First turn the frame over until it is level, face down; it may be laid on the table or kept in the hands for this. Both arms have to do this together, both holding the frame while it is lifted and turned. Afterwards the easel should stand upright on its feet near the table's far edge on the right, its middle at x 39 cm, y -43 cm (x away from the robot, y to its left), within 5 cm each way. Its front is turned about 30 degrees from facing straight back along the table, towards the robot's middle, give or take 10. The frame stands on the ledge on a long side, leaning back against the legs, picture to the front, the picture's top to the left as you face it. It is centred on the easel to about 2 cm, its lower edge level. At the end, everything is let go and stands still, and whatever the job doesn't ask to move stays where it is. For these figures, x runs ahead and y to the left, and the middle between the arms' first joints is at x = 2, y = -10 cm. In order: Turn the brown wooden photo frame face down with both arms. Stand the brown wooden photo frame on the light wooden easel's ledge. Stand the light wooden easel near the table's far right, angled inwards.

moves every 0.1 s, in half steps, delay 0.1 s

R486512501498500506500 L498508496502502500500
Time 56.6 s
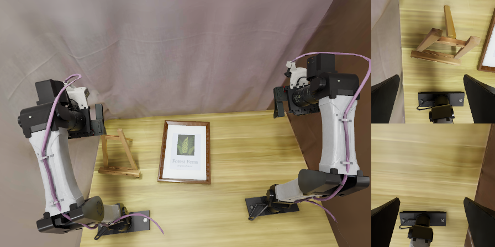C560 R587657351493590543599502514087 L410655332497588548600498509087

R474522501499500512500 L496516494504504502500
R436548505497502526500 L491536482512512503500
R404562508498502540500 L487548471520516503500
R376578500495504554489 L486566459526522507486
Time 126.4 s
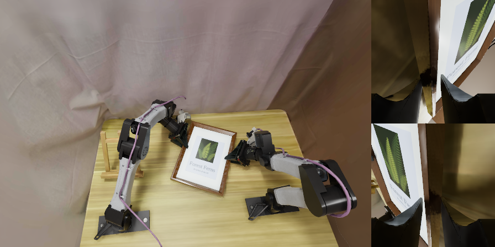C560 R541727334436567538564574477024 L492727349567566465563425480024

R509452524510502492490 L496452500
R505436532514502495490 L492436508
R502430542518504497490 L493428520510496500490
R502432546520504499490 L491428526512496497490
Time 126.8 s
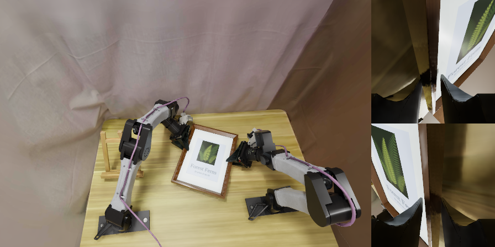C560 R542725331439571534567570474024 L493725346563567461566427482024

R502444544518504499490 L491438524512496497490
R502454540518504499490 L491448522510496496490
R502460538516504499490 L493454520510496496490
R502460538516504499490 L493456518510494496490
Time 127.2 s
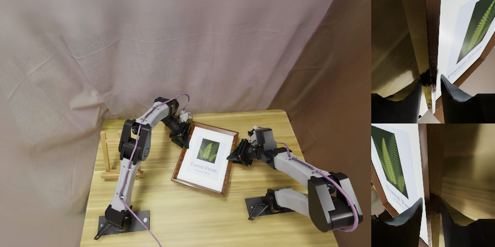C560 R542722332439571535567570476024 L493722347562568461567428481024

R502462538516504499490 L493456518508494496490
R502462536516504499490 L493456518508494496490
R502466534514506501490 L495460514508496496490
R501476526510506502490 L496472510504496494490
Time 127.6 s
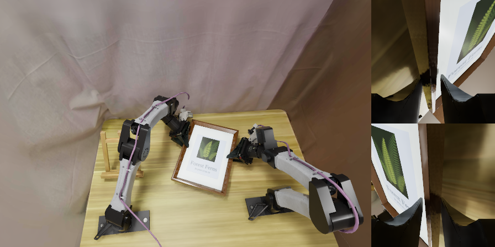C560 R542720334439570537568570479024 L492720348562570464567429478024

R501486516504506502490 L498484502500498494490
R502494510 L500494500496498494490
R502496508 L502496498496498494490
R502498508 L502496500
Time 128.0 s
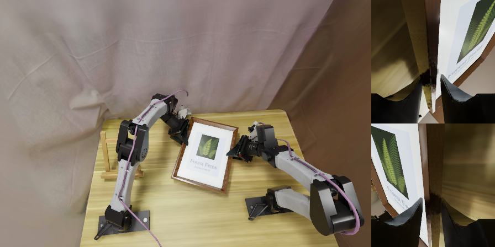C560 R541717335439569539568571481024 L492717349562570466567429478024

R502500506
R504500504
R504502504
R504502502 L504500498
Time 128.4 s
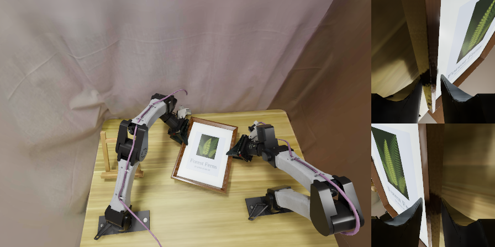C560 R541717336439568540567572481024 L492717349563569466567429479024

R504504502 L504500498
R504504502 L504502498
R504504502 L504502498
R504504500 L504502498
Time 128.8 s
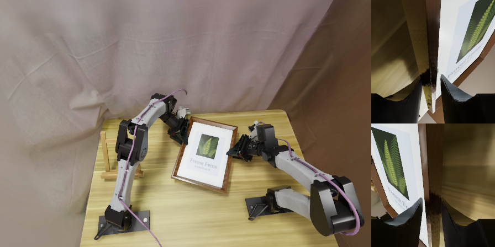C560 R541717336439568541567572481024 L492717349564569466566428479024

R504504500 L504502498
R504504500 L504502498
R502504500 L502504498
R502486500502500498490 L502486500504502500490
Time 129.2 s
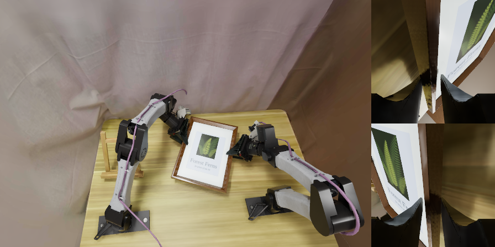C560 R541717336439568541567572481024 L492716349564568466566428480024

R502470502504500498490 L502468502506502500490
R504434508522500495490 L506430508522500497490
R507406518540498494490 L507398518542500496490
R509390524556496491490 L507374522558498495490
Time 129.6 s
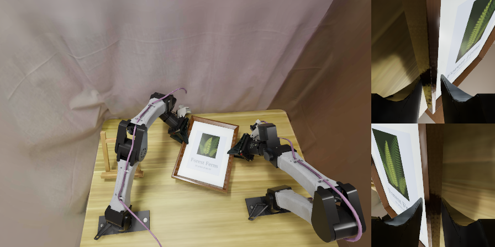C560 R542712336441567544568572483024 L493712349567567468563426478024

R509392522560494489490 L505372520562496497490
R511406516557494485490 L507390512560496499490
R513416513557494481490 L508408508556496499490
R513422513557494479490 L508416508556494501490
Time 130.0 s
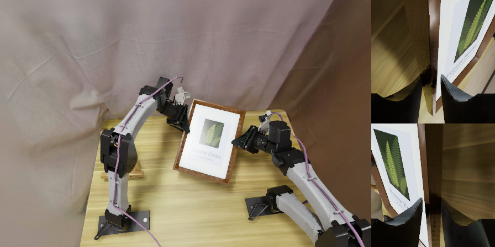C560 R544693341442550564569572507024 L495691354573567492557432454024

R511420514559496479490 L506414510560494501490
R511416514561496477490 L506410508560494499490
R511414514561496477490 L506408508562492499490
R511412512561498475490 L506410508562492497490
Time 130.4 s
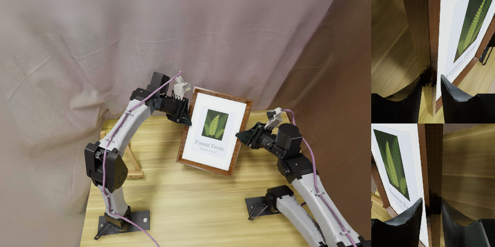C560 R547678345445528579574559531024 L497674356578560516553449432024

R508410510563498475490 L506410508560492495490
R506408508563498475490 L504412508560492495490
R504408504563498475490 L504410506560492493490
R502406500561498475490 L502410502560492491490
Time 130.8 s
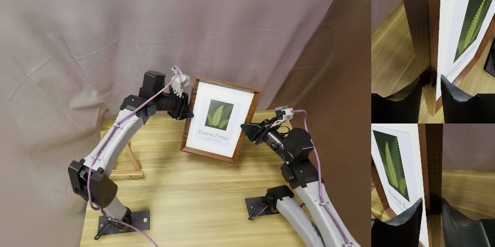C560 R549664348447507585578542546024 L499661358582548532551467420024

R502404498563500473490 L502408502560492491490
R500404494563500473490 L500406498560492491490
R500402490563500471490 L500406498562492489490
R495402486563500471490 L498406494562490489490
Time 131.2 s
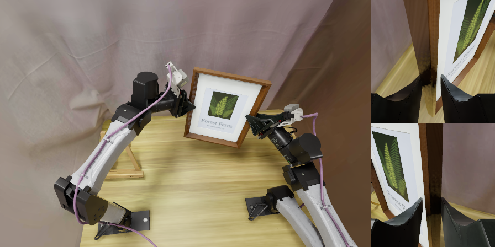C560 R551648349448482584581520555024 L501645358585528544548490413024

R493402484563500469490 L496406494561490487490
R489404480563500469490 L494406492559488487490
R487406479561500467490 L490410492559488487490
R483412477561500467490 L488412491557486485490
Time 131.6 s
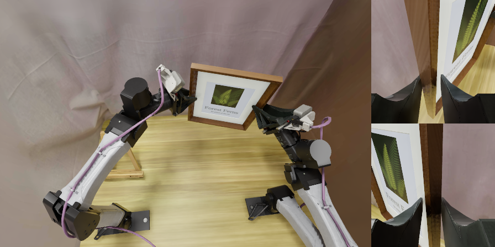C560 R552628347447456573583491555024 L501627355588500548547518414024

R481412473561502467490 L485412489559486485490
R479418471561502467490 L483414487557486485490
R476420467561504467490 L483412485559486483490
R474424465561504467490 L481414483559486483490
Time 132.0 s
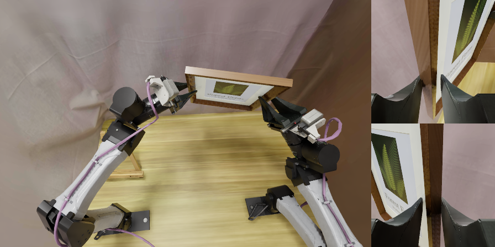C560 R551613343444441559582469547024 L501614351588479543548539421024

R474426463563504467490 L479414479557486481490
R472432463561504469490 L477416477557484481490
R470436461561506469490 L477418475557486479490
R470440459561508471490 L475420473557486479490
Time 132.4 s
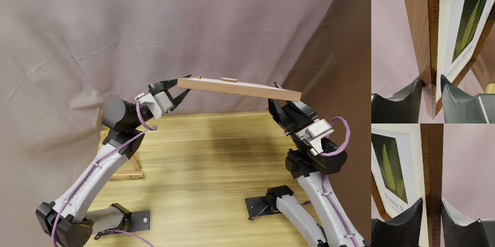C560 R550598336439430537579448532024 L500600345585458532552558437024

R470444461561508471490 L477422471557488477490
R470450465561508473490 L477426473555488477490
R471454469559510473490 L475428477551488476490
R471462475553510476490 L475436481545488476490
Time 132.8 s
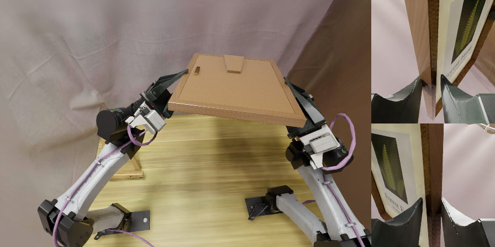C560 R547583326432427509573432508024 L497586335581442510557573464024

R473466477549510478490 L477438483541490476490
R475478485539510482490 L481446489531492481490
R478488493529510485490 L484454495521494481490
R480502503519508487490 L486468505509494484490
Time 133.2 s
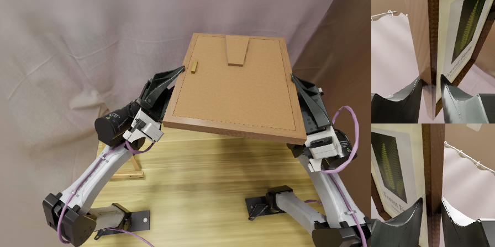C560 R546576321428431496570428493024 L496579331577437498562576479024

R482510509512508489490 L487474513501494486490
R483514515508508490490 L487480517497494486490
R485514513508508492490 L487480517497494486490
R484514511508508492490 L487480517495494486490
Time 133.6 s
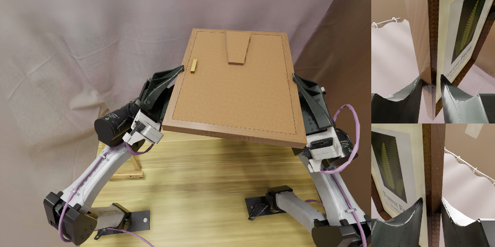C560 R545575320428431493569428490024 L496578330577436496562576482024

R484514511508508492490 L487480517495494486490
R484514511508508492490 L489480517495494486490
R485514513506506492490 L487482517495494486490
R484514511506506492490 L487484513495496488490
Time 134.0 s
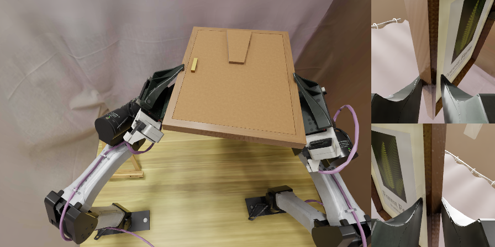C560 R546574320428431493569429487024 L496578330576436496563576483024

R486514509504504492490 L488486509496496490490
R488512507502502492490 L488484503498498492490
R492512506500500492490 L490486498498498492490
R492512504500500492490 L490486496498498494490
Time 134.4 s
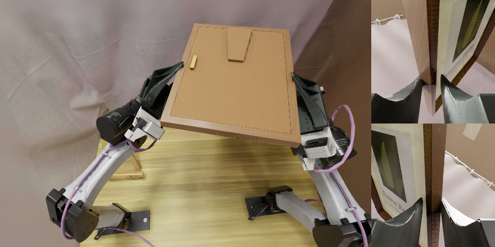C560 R545574320427432493568429484024 L496578332575434498565574483024

R492510504500500492490 L490486496500498494490
R492510502498498494490 L490486494
R494508502 L492488492
R496508504 L494490492
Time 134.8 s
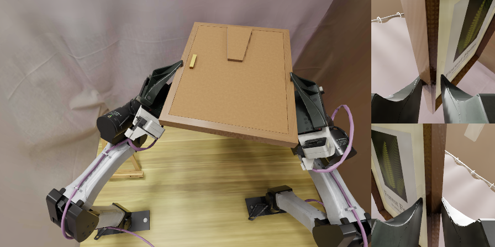C560 R544575320426433493567428483024 L495577333574433499566573483024

R498506504 L494490492
R498506502 L494490492
R498504502 L496492490
R498504502 L496492490
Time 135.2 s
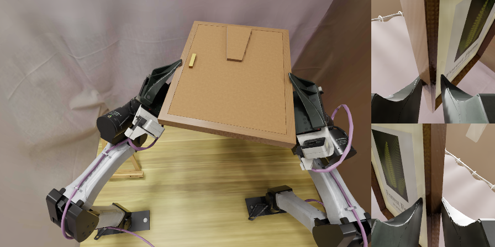C560 R544575321425434493566427483024 L495577333574432500567573483024

L496494490
L498494490
L498496492
L498496492
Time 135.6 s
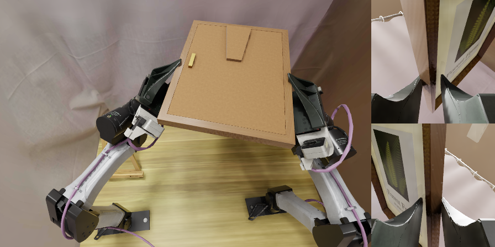C560 R544576321425434493566426483024 L495577333573432500567572483024

L500496494
L500498494
R504500502
R504500504
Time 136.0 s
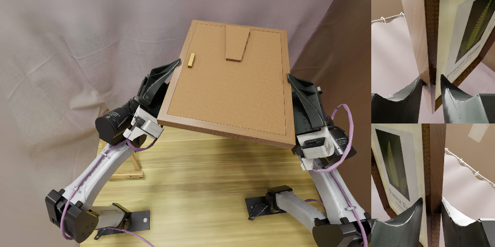C560 R543576321425435493565426485024 L494576332573432500567572484024

R504498502
R504498500
R502496500 L502504500
R502496500 L504504502
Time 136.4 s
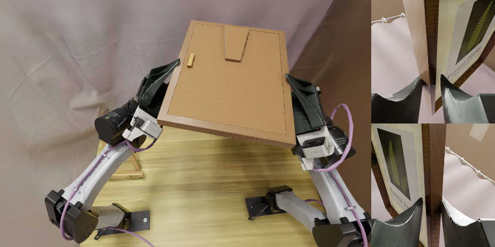C560 R543576321425435493565426486024 L494576332573431500568572484024

R504496498 L504504500
R504496500 L504504500
R502496498 L502504500
R504500502496506500490 L507512512494506500490
R508502508490508498490 L511518524488510499490
R515512517478516495490 L524542553472520497490
R521518527466524494490 L540566584456528496490
R530526533460530494490 L555588606442538495490
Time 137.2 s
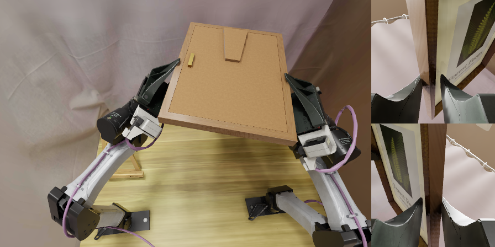C560 R544579325422438508562422495024 L495578336570429499569568477024

R535526526460534494490 L565602613434542493490
R537526526460534494490 L575612613430546493490
R539522522462534494490 L581616606430548493490
R541510514468532491490 L590620594432550491490
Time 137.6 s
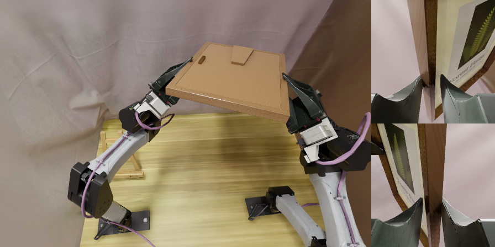C560 R549588333423449538558419510024 L502591351568427508566556450024

R542502506472534491490 L598622582433552489490
R544500506471534489490 L607628569431552489490
R546500508471536489490 L613636561429554489490
R551502514471536489490 L618640549431554489490
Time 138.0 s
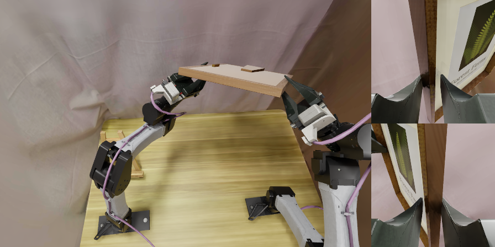C560 R557598341431470566557422525024 L514608365565426517556533424024

R551504522471536487490 L622644544429552489490
R556510531467536485490 L628654534430554491490
R560512535467538483490 L631656524430554491490
R562512537467536482490 L635654512430554491490
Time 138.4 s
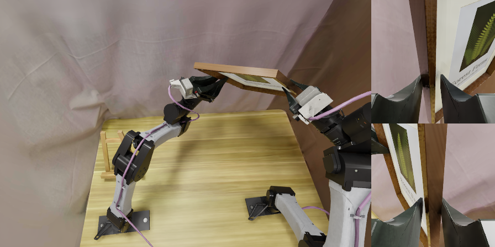C560 R567608347447501585559429538024 L532631375564429528538498407023

R564514539467536482490 L636652500431554489490
R566516541467536480490 L637650486431554489490
R568520541467536478490 L639650476431556487490
R568524543465536478490 L638644464431556487490
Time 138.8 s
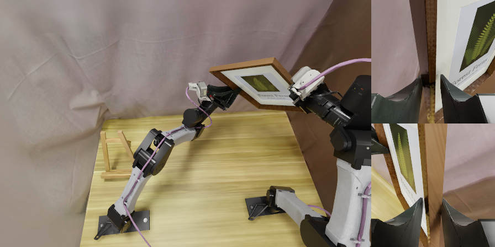C560 R575616352462528588561436547024 L547649378565433536521470407023

R568524543465534476490 L636638452433556485490
R562516537473528477490 L620618444439550485490
R554510532479524477490 L605598439447546486490
R541494522489516480490 L583568440461540488490
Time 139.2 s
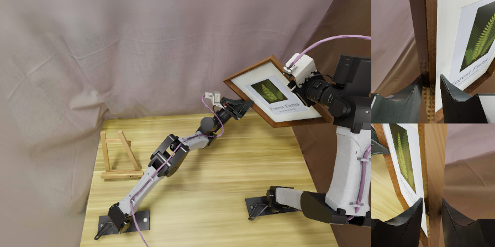C560 R585628359480556580565447554024 L564670378566441545503441419023

R533482517497512482490 L567542441471536489490
R520468507507506486490 L549520444482530491490
R514464505513504487490 L538510448490528494490
R510464502513502487490 L532508452494526494490
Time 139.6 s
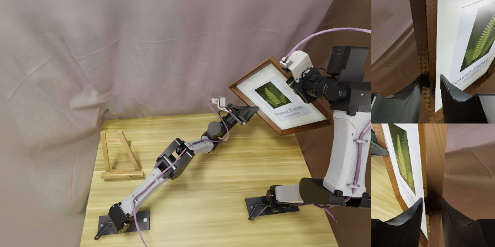C560 R589631361486565575566450556024 L570676376567444549496432427023

R510466502514500489490 L530508453494526496490
R510464502514500489490 L530506453494524496490
R510464502514500489490 L528506455496524496490
R510466502514500489490 L526508457496522498490
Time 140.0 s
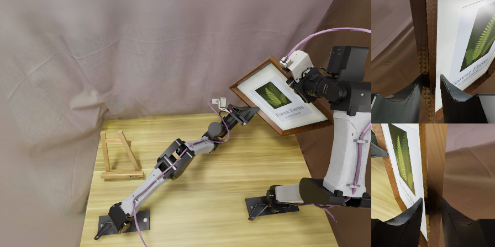C560 R589630361486564575566449556024 L571676375567444549494431428023

R510476504510502492490 L520512465498520500490
R508484502506502494490 L515516473500514504490
R506488502506502496490 L509516484502510504490
R504490502504502496490 L506516492504504506490
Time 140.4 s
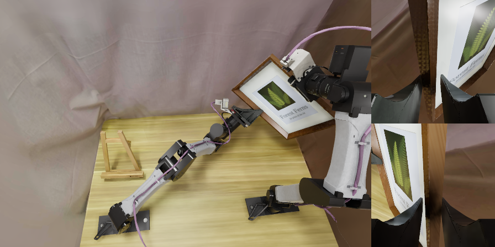C560 R589628362488563577564446554024 L573675370569443545486429431024

R504494502 L504516498502500506490
R502494500 L502516500502498506490
R502496500 L502516502502498506490
R502496500 L502516504502496506490
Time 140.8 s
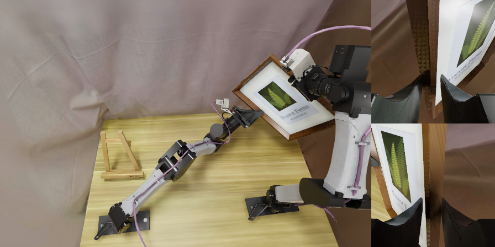C560 R589627362489562578563444554024 L574675369570443543484429431024

L502516504502496506490
L500516504500496504490
L500516506500496504490
L500516506500496504490
L500516506
L500514506
L498516504500496504540
L498516504500496504540
L490520502498496504540
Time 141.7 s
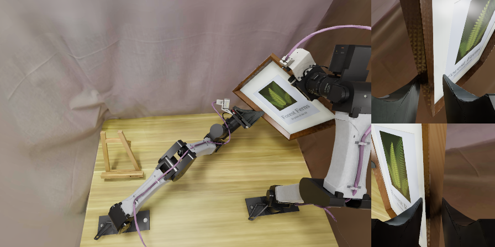C560 R590626362491561579563442552024 L574674367571442540484432429046

R492508492496498506490 L475524517490492500525
R490508492496496506490 L457524528486490501521
R490508492496496506490 L447510528486488497510
R490508494496496506490 L445490527488488495500
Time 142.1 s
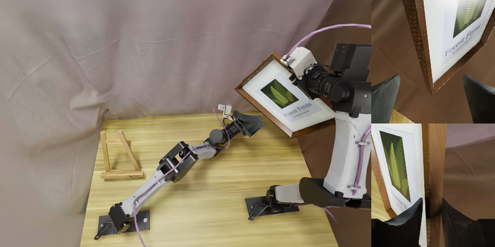C560 R591626362492561579563441551024 L574684361576445536485432428086

R490506496498496504490 L445462527490486490500
R492504496 L441444529492486490500
R496504498 L437442533492484494500
R502504496498504502490 L416442536490478510500
